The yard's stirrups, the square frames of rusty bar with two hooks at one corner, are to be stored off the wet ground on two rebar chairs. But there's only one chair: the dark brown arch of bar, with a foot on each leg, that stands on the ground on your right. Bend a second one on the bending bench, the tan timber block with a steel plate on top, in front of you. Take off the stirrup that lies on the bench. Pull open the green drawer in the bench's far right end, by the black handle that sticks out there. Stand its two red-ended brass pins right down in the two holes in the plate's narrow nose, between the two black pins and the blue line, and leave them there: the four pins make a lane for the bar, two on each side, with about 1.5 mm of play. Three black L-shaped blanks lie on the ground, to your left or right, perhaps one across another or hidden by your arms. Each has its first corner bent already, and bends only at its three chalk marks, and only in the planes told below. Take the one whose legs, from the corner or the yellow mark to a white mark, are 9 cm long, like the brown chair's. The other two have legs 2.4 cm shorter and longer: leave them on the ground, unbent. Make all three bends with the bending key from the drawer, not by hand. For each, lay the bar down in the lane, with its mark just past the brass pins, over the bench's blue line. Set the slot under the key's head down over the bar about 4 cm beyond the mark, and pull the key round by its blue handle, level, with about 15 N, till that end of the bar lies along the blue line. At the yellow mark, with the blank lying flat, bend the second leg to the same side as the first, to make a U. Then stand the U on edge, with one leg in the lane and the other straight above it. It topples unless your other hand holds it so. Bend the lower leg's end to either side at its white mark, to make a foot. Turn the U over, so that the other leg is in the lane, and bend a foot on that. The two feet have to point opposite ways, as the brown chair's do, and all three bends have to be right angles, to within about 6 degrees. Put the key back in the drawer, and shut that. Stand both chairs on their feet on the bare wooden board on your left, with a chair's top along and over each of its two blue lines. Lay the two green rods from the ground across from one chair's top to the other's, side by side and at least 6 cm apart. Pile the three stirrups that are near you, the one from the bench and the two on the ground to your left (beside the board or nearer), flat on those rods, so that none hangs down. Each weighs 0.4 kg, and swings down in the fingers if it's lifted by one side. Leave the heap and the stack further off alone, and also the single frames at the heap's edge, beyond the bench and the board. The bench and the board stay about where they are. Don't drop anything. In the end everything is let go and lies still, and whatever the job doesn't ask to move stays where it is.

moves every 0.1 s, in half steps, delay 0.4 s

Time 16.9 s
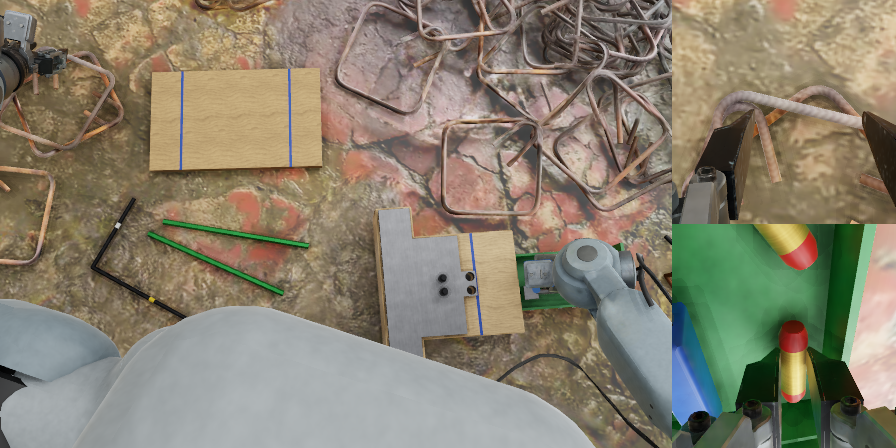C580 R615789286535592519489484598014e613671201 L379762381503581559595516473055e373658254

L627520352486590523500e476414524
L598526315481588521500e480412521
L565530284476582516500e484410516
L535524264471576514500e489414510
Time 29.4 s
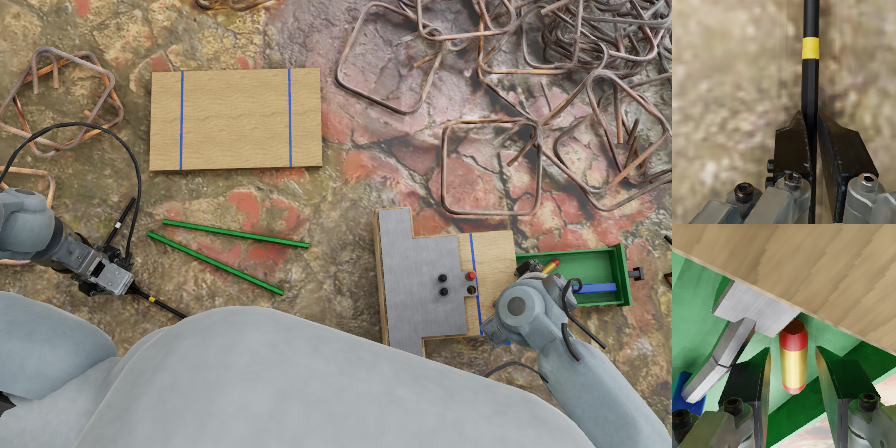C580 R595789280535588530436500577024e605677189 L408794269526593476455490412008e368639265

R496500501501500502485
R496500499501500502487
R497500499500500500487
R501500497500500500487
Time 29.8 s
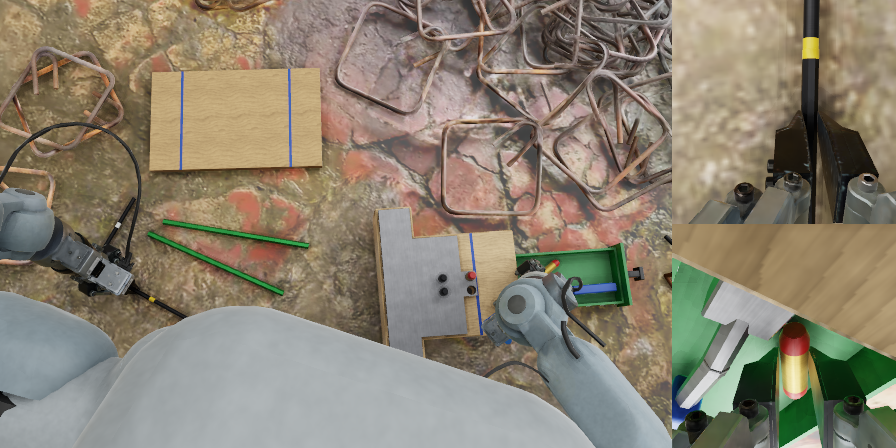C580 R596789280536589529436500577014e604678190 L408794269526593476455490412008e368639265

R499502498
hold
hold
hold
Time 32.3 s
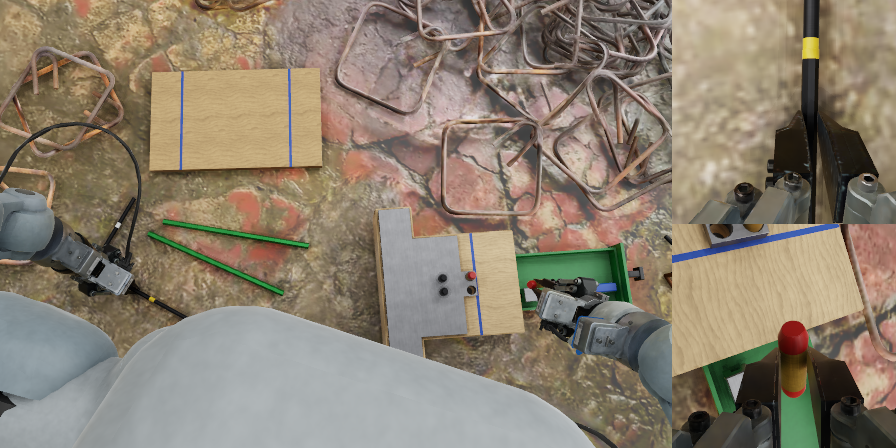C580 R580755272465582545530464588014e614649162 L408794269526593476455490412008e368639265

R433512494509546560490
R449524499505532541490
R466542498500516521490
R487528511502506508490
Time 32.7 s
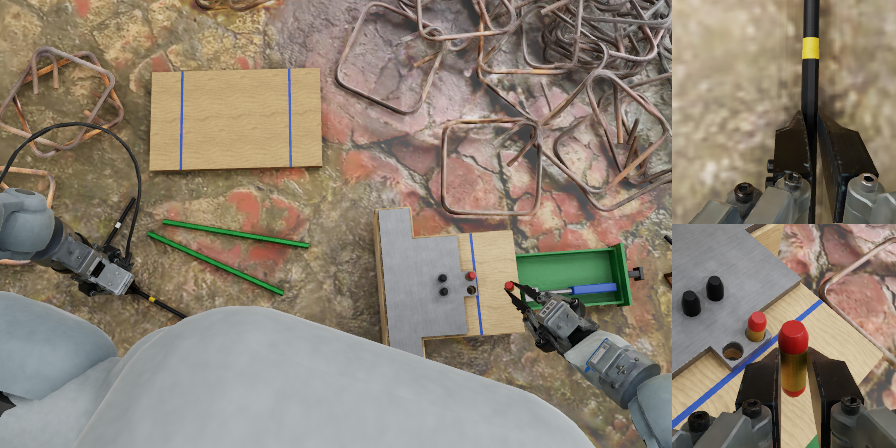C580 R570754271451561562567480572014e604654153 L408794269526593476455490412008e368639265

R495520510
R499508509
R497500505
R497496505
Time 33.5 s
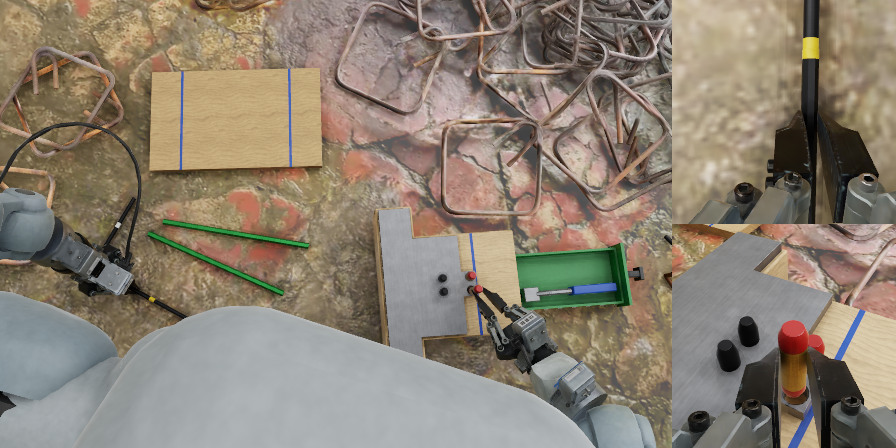C580 R560762270451546574583497556014e591666150 L408794269526593476455490412008e368639265

R499498504
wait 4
R499506498
R499512498
R499510498
R502510499
R502514499
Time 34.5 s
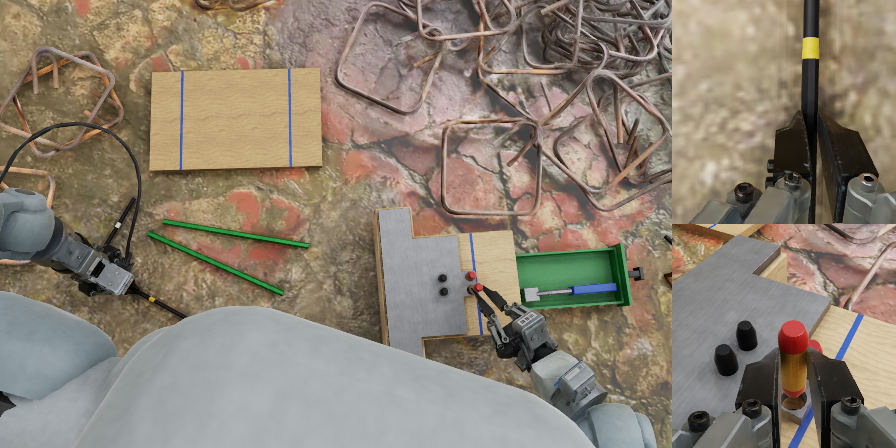C580 R560762271451546574583497556014e590666150 L408794269526593476455490412008e368639265

R502514499
R502514499
R502514499
R500512500
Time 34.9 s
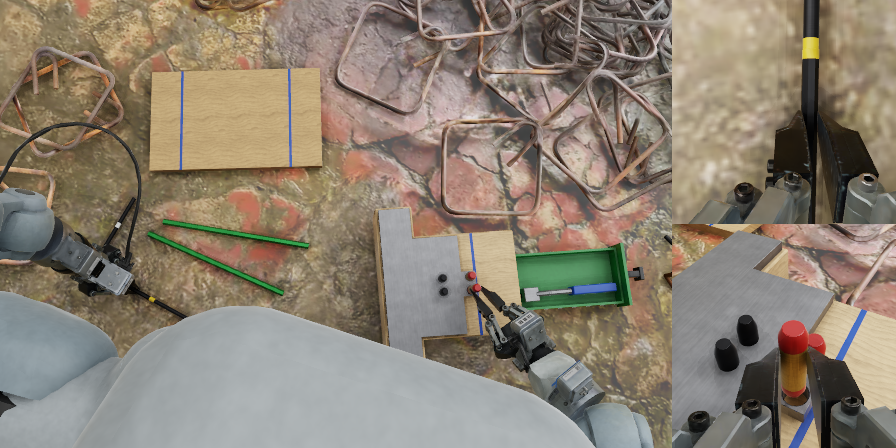C580 R560764270451546574583497556014e590667151 L408794269526593476455490412008e368639265

R500512500
R500514500
R499512498
R499512498
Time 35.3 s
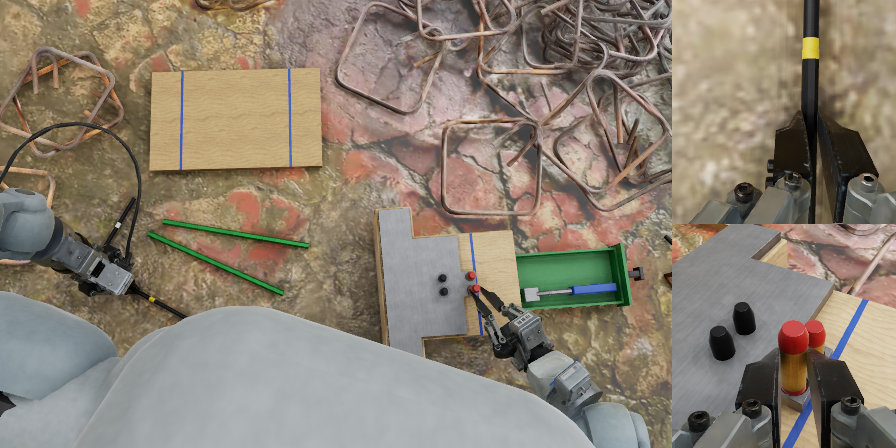C580 R560766270451546574583497556014e589669152 L408794269526593476455490412008e368639265

R500514500
R500512500
R499508498
hold
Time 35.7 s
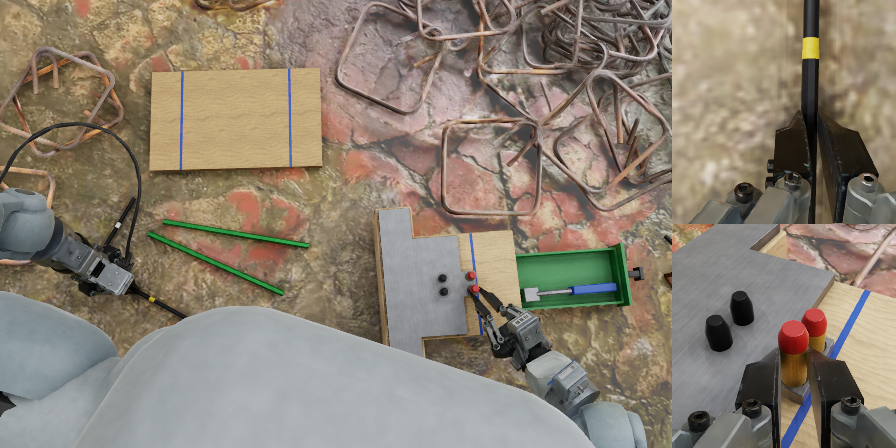C580 R560768270451546574583497556014e588670153 L408794269526593476455490412008e368639265

hold
hold
hold
hold
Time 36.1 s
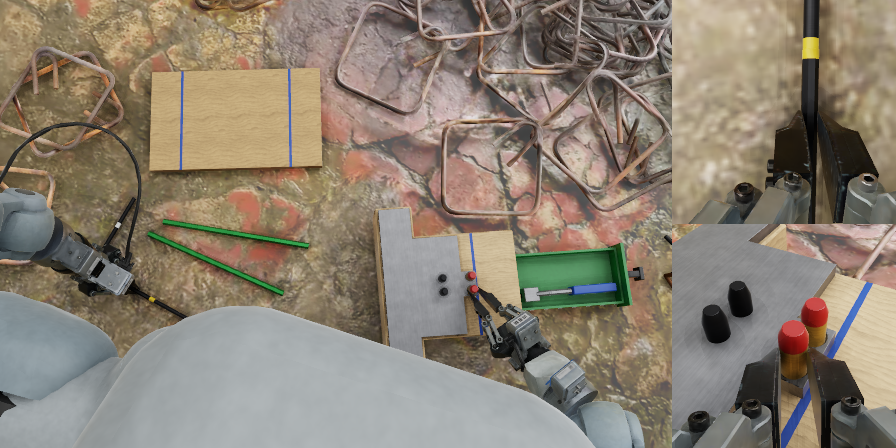C580 R560770270451546574583497556014e588671153 L408794269526593476455490412008e368639265

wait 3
R500500500501500502514 L501494508
R500500500501500502512 L497486518
R500500500500500500510 L497454530
L500424540
L529416533501496497492
L561422518499492496492
R508488491 L602430499498488492492
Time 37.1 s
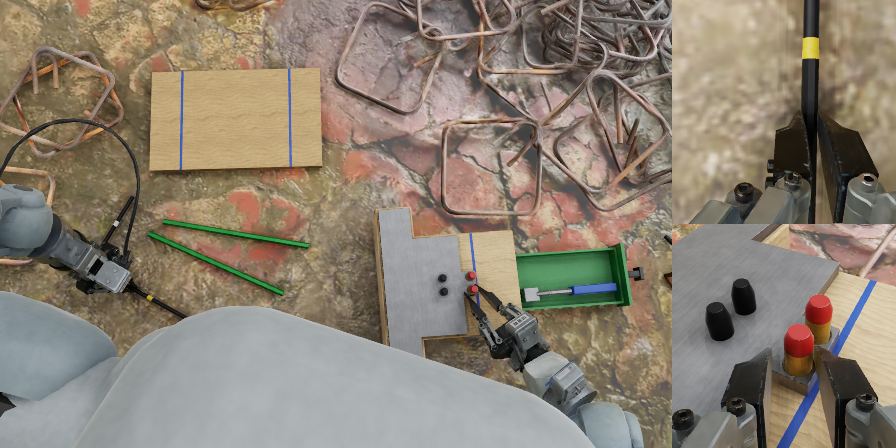C580 R560770270451546574582498556024e588671153 L407791271526593475454489412008e367636265

R512474486 L620438493498486492492
R534456481496492493500 L632440485497486490492
R551444482494484487500 L632438485497486490492
R585446502490466474500 L627442491497484490492
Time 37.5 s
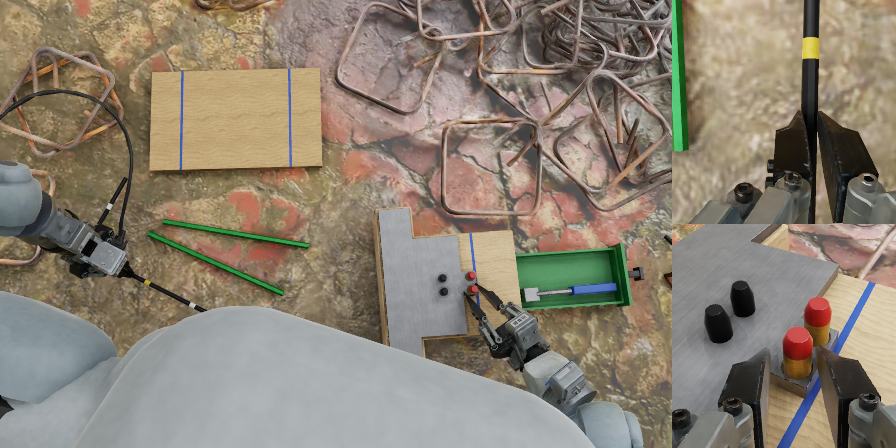C580 R560769270451546574583497556024e590669153 L415776275527593476460489409008e365626265

R599462514485450465500 L628448492494484489492
R620474533485446461515 L627456497494486487492
R621488528485446461515 L630460498493488485492
R619512518483446459511 L625466502493488483492
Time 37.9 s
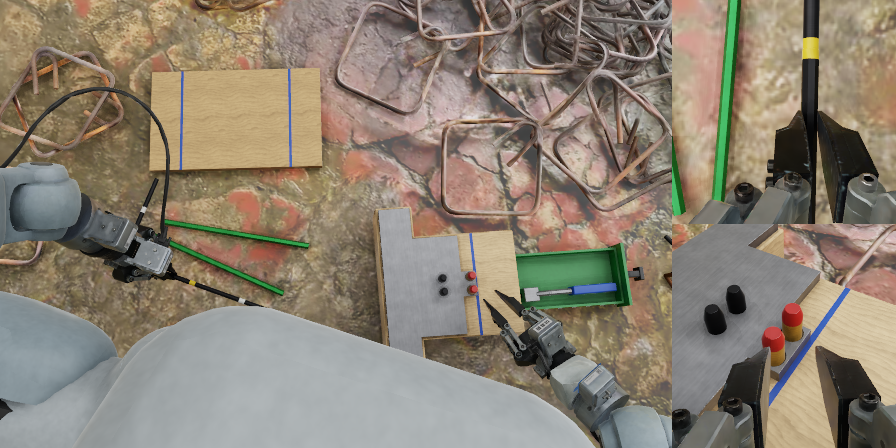C580 R569761266446555564574495567024e600661155 L439765272534591478471487405008e365624265

R624522519483446459500 L623468504492488482492
R616528520483450461500 L621476509491486480492
R611532519484452463500 L622480513491486480492
R587528514487460473500 L618488515489488480492
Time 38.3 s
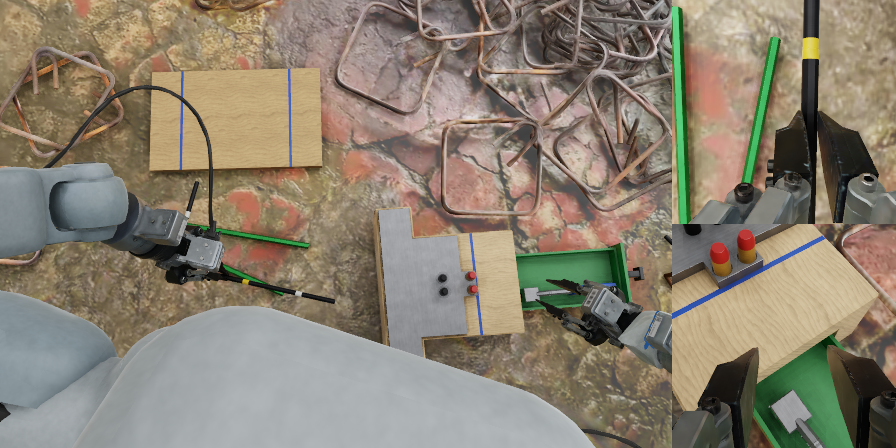C580 R592759270445577533538488592038e615656171 L463758272543587476479484403008e367631266

R571522513491470478500 L616490520491488478492
R548518506493480483500 L611492517492488482492
R527510506495488491500e510490532 L610496515493488485492
R511506503499494496500e514482518 L609496511494490489492
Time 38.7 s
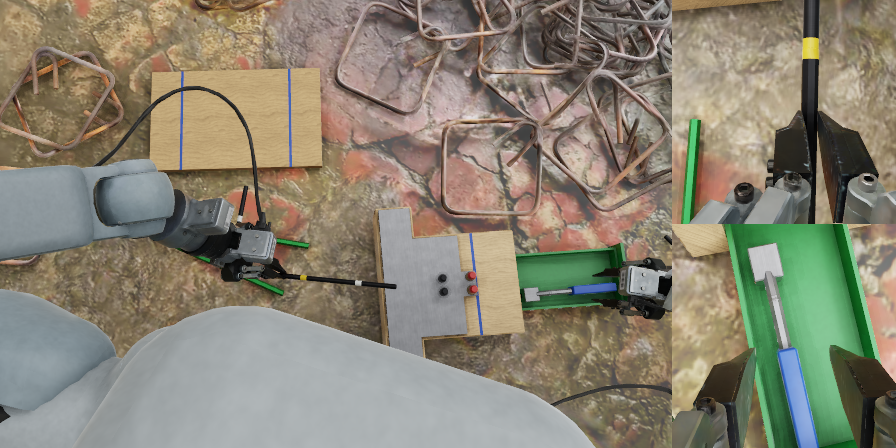C580 R613764273460591506502494600038e619660188 L487754273557578475486479403008e371644268

R510500497 L604498511496490493492
R503500497 L595498507500490500492
L587498503501492504492
L577496496502496506492
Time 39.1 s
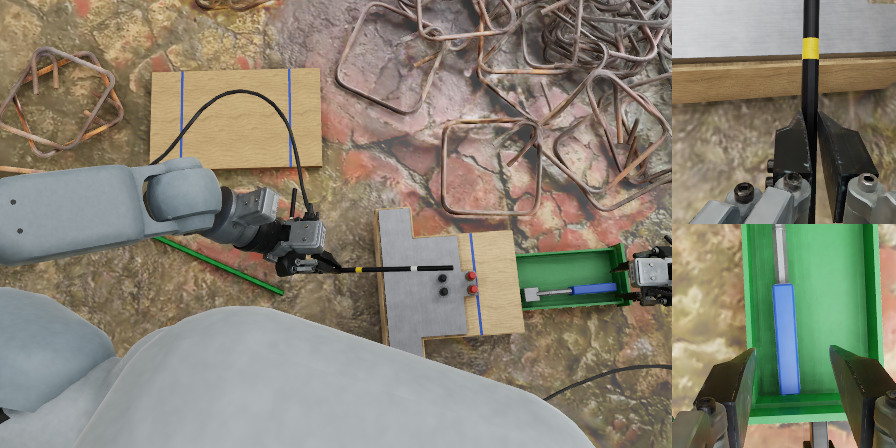C580 R619767274467595499491498600038e620661196 L508754275566571476491475404008e380658270

Re511484507 L570498496502496508492
Re511482507 L561500495505498509492
R505500496 L559498494505498509492e553528527
L551500494506498513492e555522533
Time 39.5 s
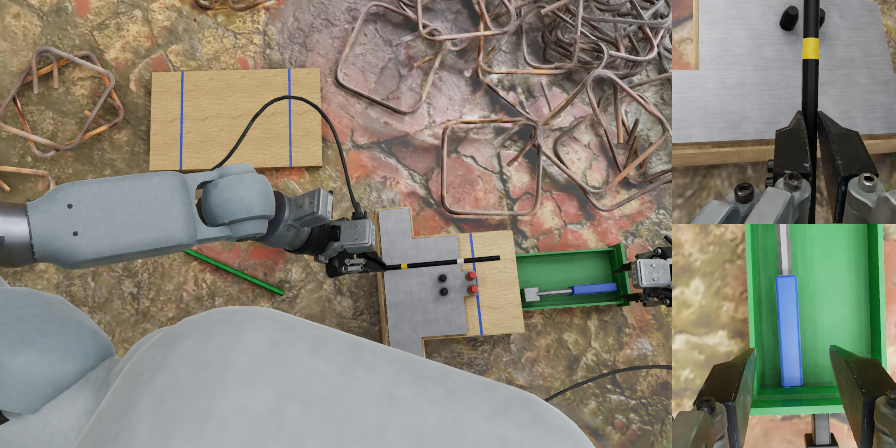C580 R620767274468595499491498600038e621659196 L525755276565573479498475403008e390670272

L548500493507500515492
L549500490506500513492
L546502494507500515492
Re509484508 L541506495508502518492e598450615
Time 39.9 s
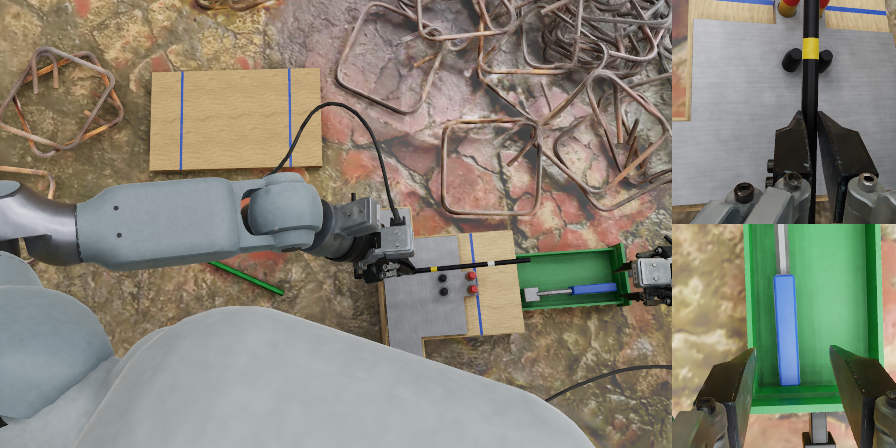C580 R620767274468595499491498600038e622658197 L535757275558580484502478402008e401675278

Re511484507 L541506497510502518492e605454598
R504498499 L542506499511502515492
L539508498509500516492
L533510498506500513492e589472541
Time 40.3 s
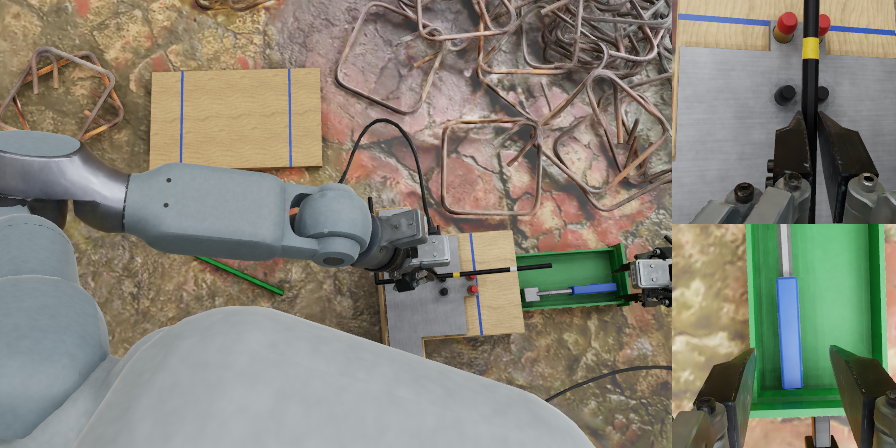C580 R619767274467595499491498600038e622658197 L543758273551585486506481402008e414674291

L526512502505502509492e570476528
L514516506505500509492
L513516502504498507492
L510514499e537478517
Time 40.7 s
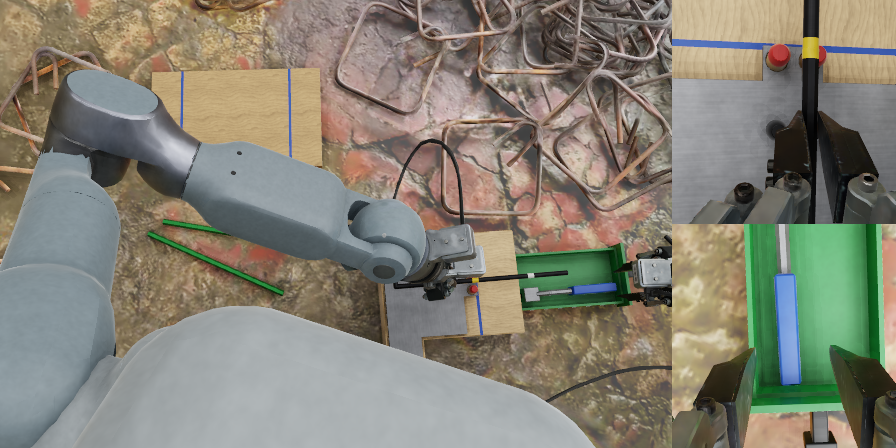C580 R620767274468595499491498600038e623656197 L551760271540591491508487401008e434668304

Re506488506 L506512498e533464525
Re506488506 L501504510
L500500506
hold
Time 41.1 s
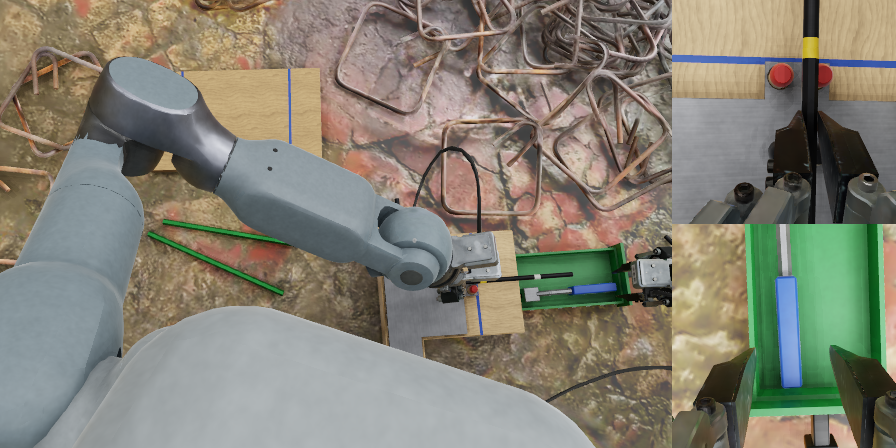C580 R620767274468595499491498600038e623655197 L555764270535593493509489401008e444665308

hold
hold
hold
hold
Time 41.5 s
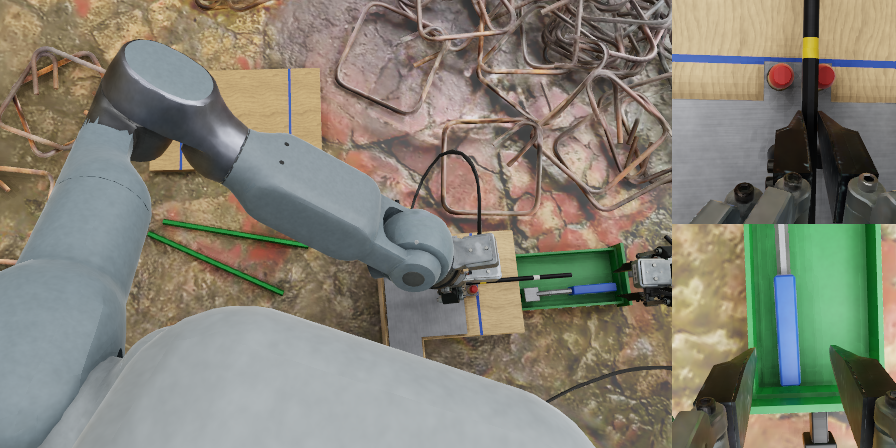C580 R620767274468595499491498600038e624654198 L555764271535594494509490401008e447662310

hold
hold
hold
hold
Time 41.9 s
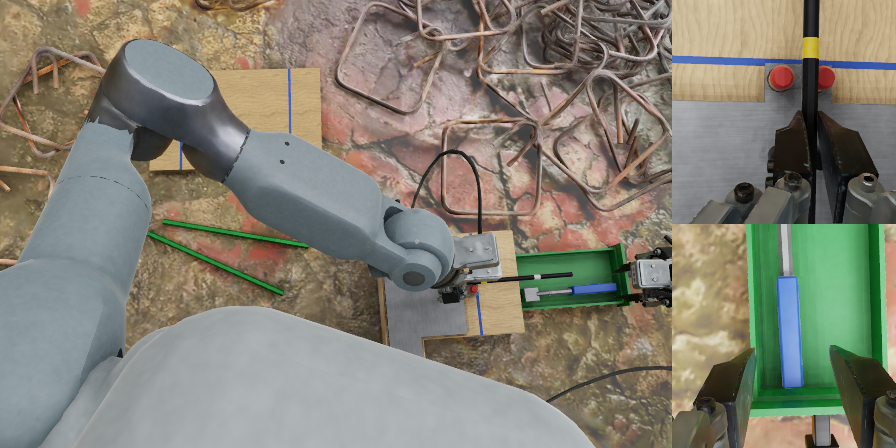C580 R620767273468595499491498600039e624655198 L555764271535593494509490401008e447662310

R494514500500500500493 L498508501500502500492
R487528498500498500493 L499516503
R468558493498496501495 L497526505e523476514
R456580489 L497528505e530472515
R460578488 L496526506
R477564488499498503500 L493528504
R496546493 L499520503
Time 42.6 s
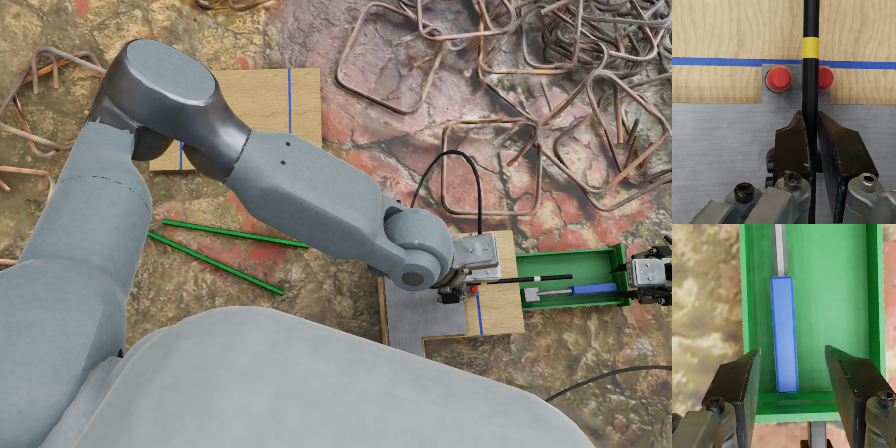C580 R618772274468595499490497599033e622657199 L555766271536593493509489401008e449661310

R498538494 L497516499e517486507
R501522497 L498510501e520482508
R497514499 L496508501
R500508500 L496506501
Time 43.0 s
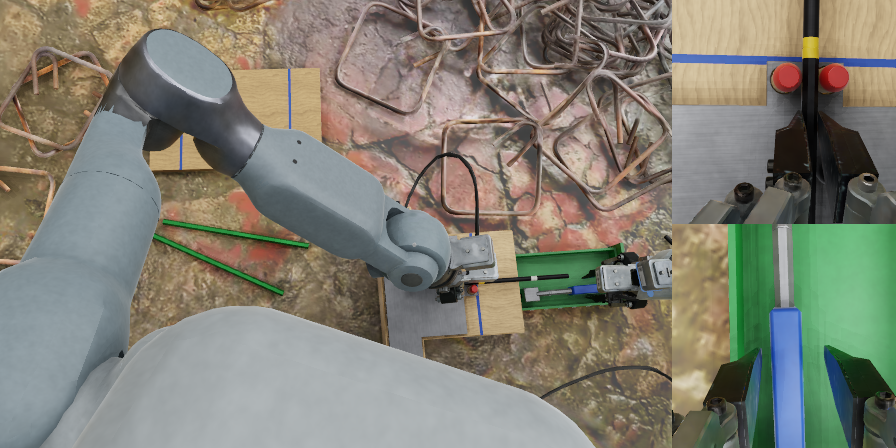C580 R612785273467594499488497599033e619663202 L555771272535593493508490401008e453658312

R496506501
R498502501500498500467
R498502501500498500467 Le506492504
R496502501500500500478 Le506492504
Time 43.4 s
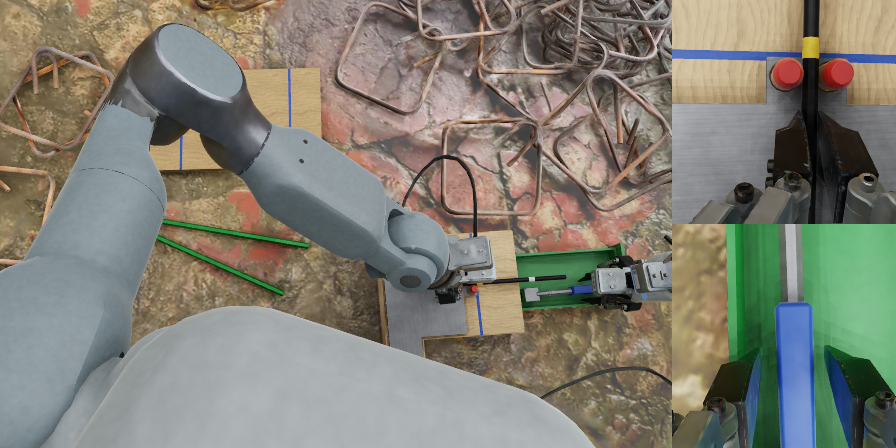C580 R613788273467594498489498599033e617665204 L555772272535593494508490401008e455657313

R496502501500500500484
R496500499500500500484
R497500499500500500484
R497502499
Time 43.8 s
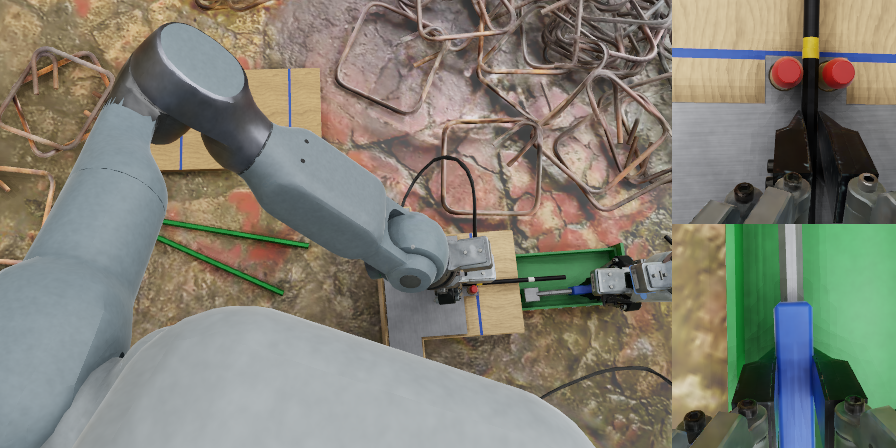C580 R613788273467594498488498599016e617665204 L555772271535593493508490401008e455656313

hold
hold
hold
R499484496500500494490 L500500500500500500514
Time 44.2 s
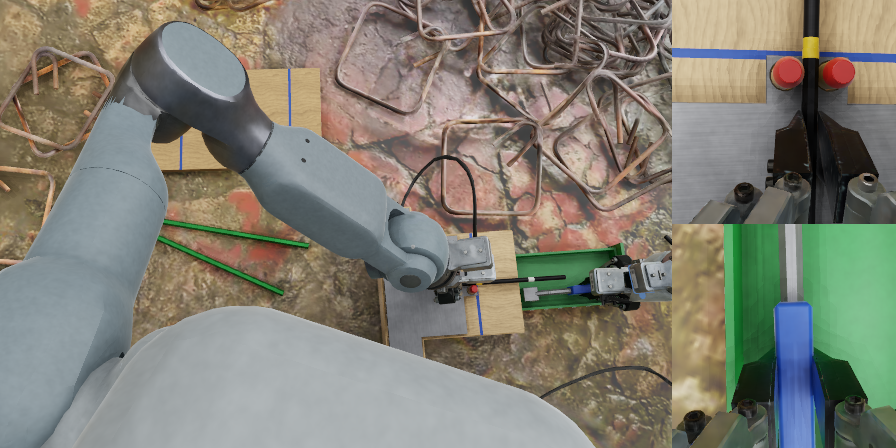C580 R612788273467594498488498599016e617665203 L555772271535593493508490401008e455656313

R498466494500502487490 L500500500500500500510
R494438494501502483490 L500500500500500500508
R491422497502502480490
R479406500505498488490
R471398501503496495490
R465410507 L500486500e505484509
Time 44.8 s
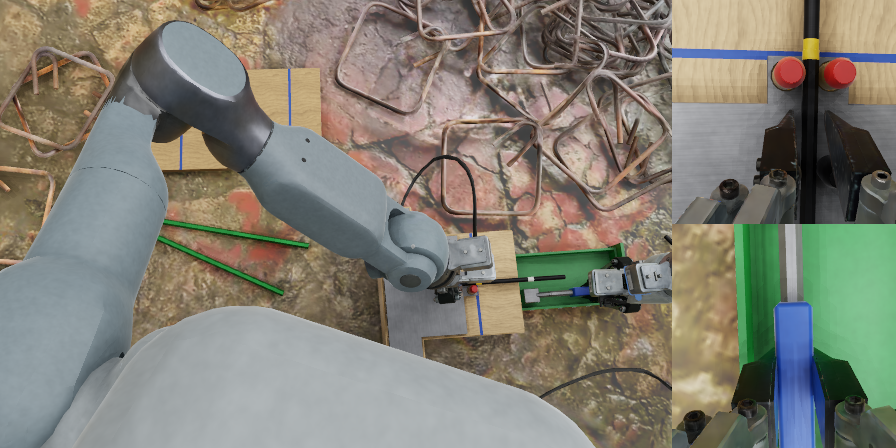C580 R613783271475597498491499600016e620661199 L555772272535593494508490401017e455656313

R455428517 L500470500e502476512
R443466527 L498446501501502491540
R442496535 L493434498503500484540
R450508527 L481438500509498468540
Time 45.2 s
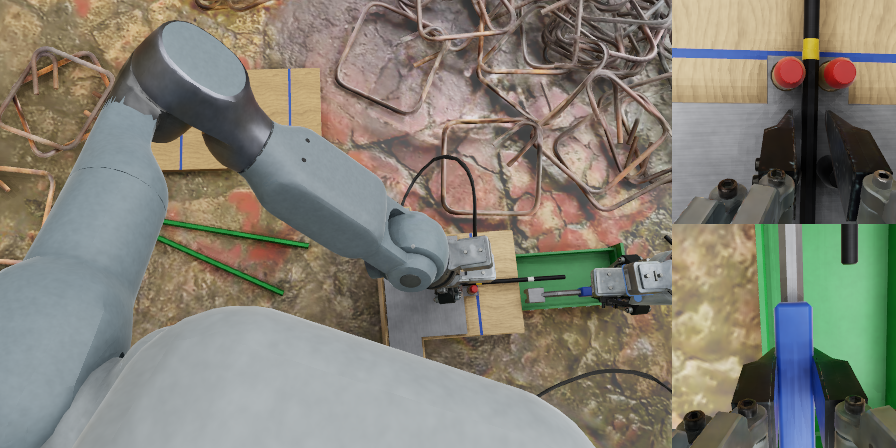C580 R609765271482598499491499600016e624653193 L554772271535594493509489401017e454655314

R468506517 L478444490509500455523
R492500509 L457460484509498455512
R497498505 L462462479508498453500
R503496501 L464472480505498463500
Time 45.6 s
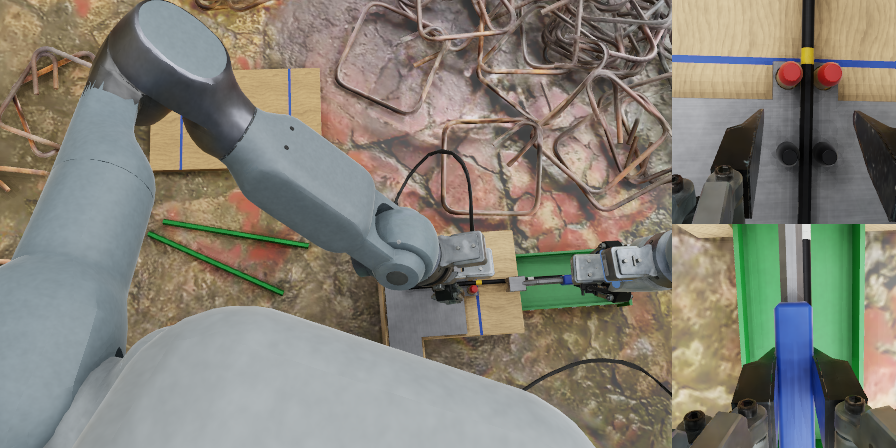C580 R599762275481598499490499600016e624653194 L554761273544590496508492401052e449651316

R503496501 L469482487503498472500e433518473
R503496501 L481486493504498480500e455516479
L484496495503498489500
L496498499
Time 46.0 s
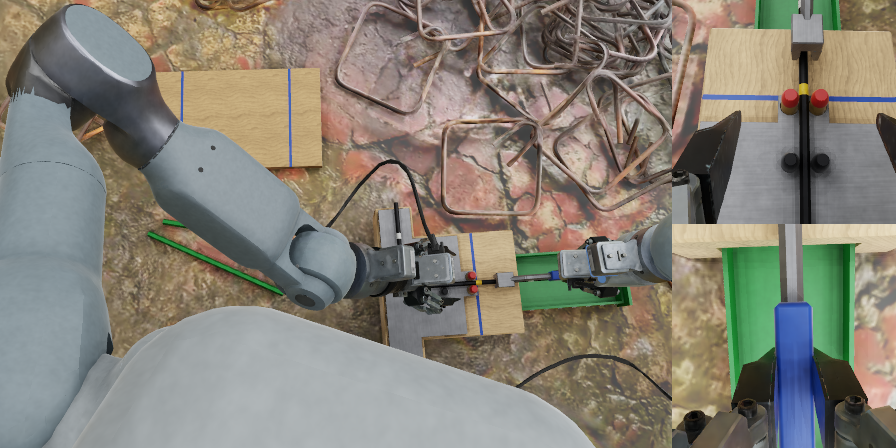C580 R596763277481598500490499600016e623655195 L548751272573568503507497400069e429652313

L496502501
hold
hold
R504506499502502499490
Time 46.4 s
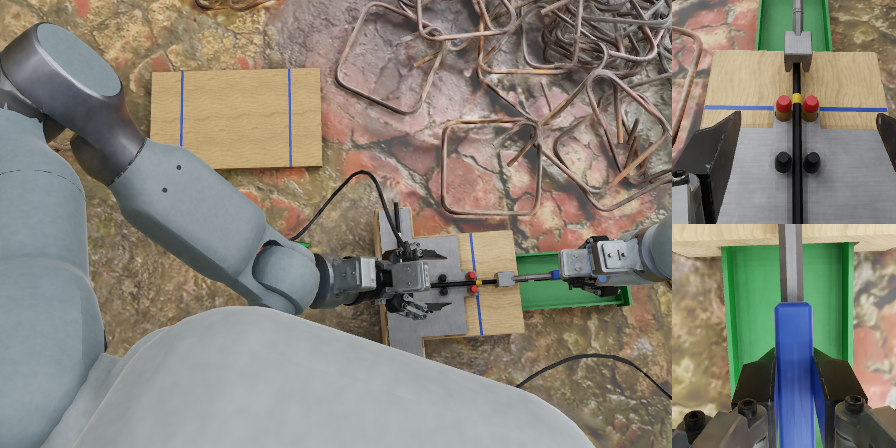C580 R596763277481598500490499599016e623655195 L546748271580560505508498400069e422654311

R508510499
R507516496
R503520497
R497520497
R496518495
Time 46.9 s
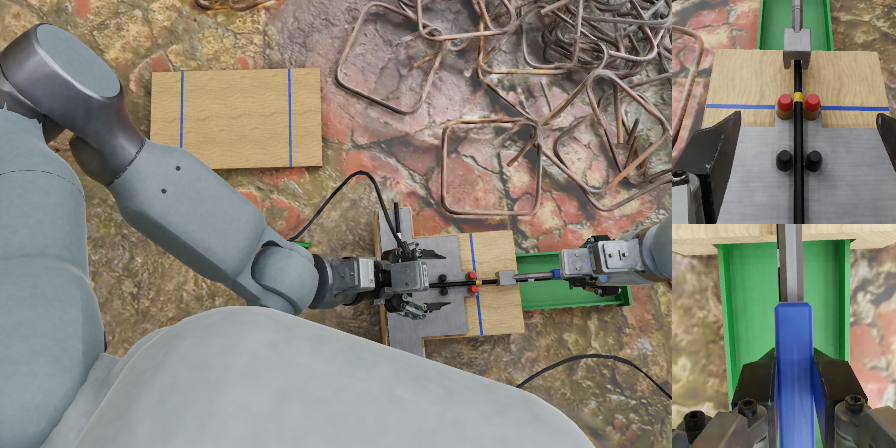C580 R597763277482598501491498600016e623655195 L546748271580560505508499400069e422654311

R499514496
R497510497
R497506499
R497504499
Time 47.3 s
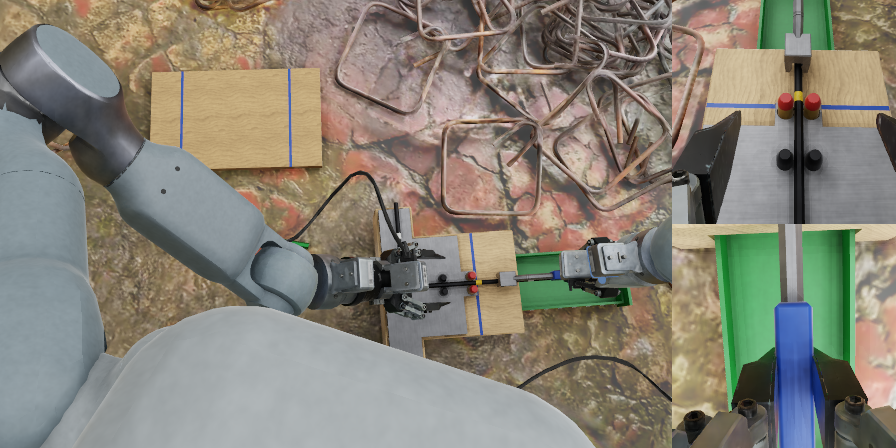C580 R598766277482598501491498600016e623656196 L546748271580560506508499400069e422654310

R497504499
R497504499
R497504499
hold
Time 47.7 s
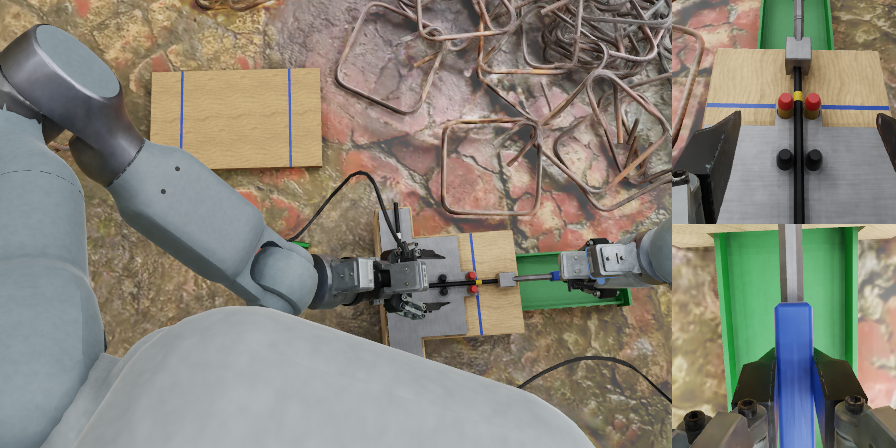C580 R597767277482598501491498600016e622657196 L546748271580560506508499400069e422654310

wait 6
R499500504500496500490
R499500509500492500490
R498496520502492499490
R499492530504492501490
R495488537504488501490
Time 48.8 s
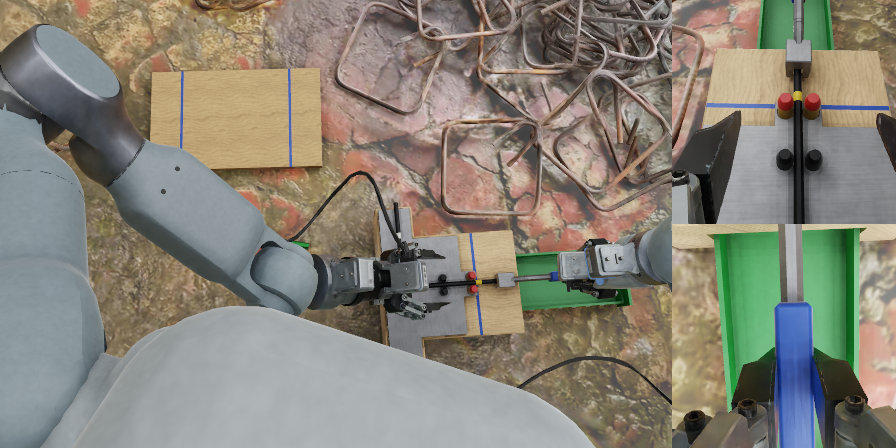C580 R597767277482598500490498600016e622657196 L546748271580560506508499400069e422654310

R493488544504484501490
R485488557505474503490
R480490567507466502490
R469488575509464503490
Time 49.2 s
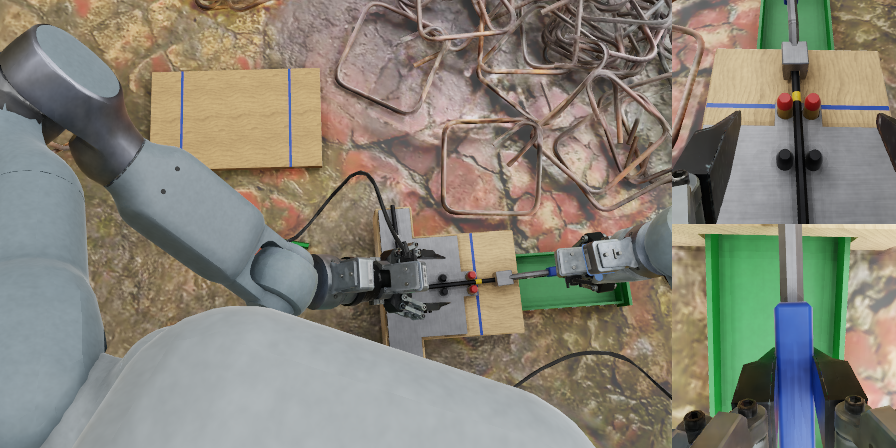C580 R596767280481598499482497598016e621659200 L546748271580560506508499400069e422654310

R463488575508464504490
R456488573508462504490e489506571
R450486573508462506490e489502571
R442486569506460506490
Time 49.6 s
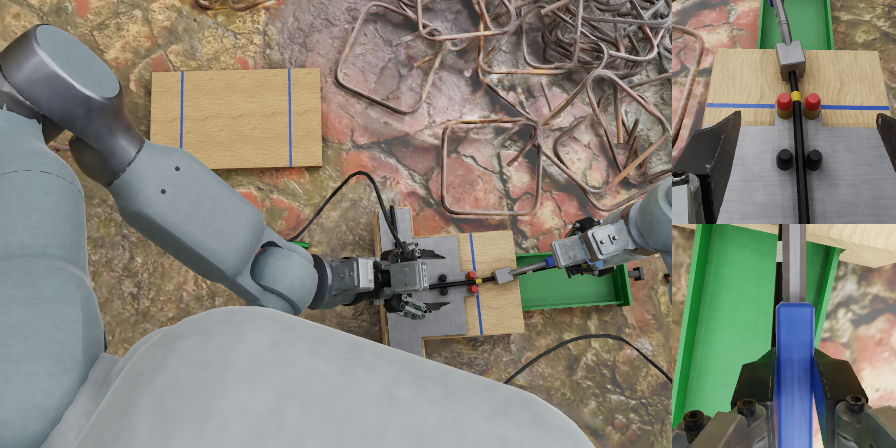C580 R594768286482598495461498592016e620662208 L546748271580560506508499400069e422654310

R437486566506460506490
R432486562507460508490
R426486557507462508490e488488567
R420486553507460508490e489480571
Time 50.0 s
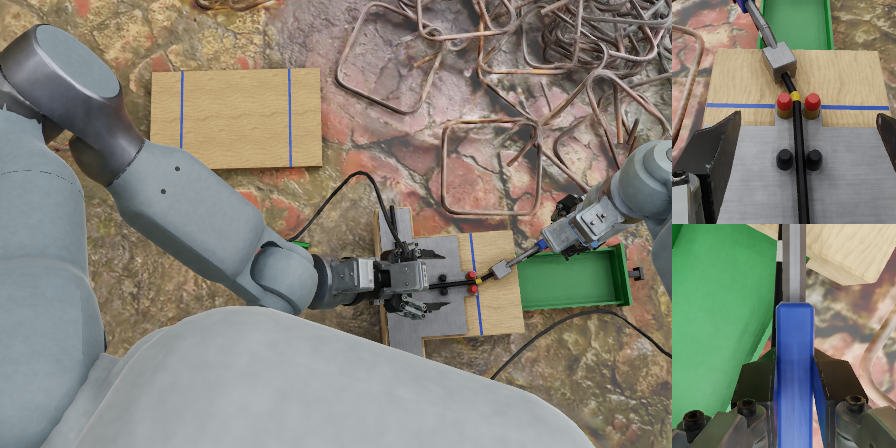C580 R590768294484598490438498578016e617663219 L546748271580560506508499400069e422654310

R415488550505460509490
R411488543503460510490
R407488538504460511490e480486561
R404488533504458511490e490458575
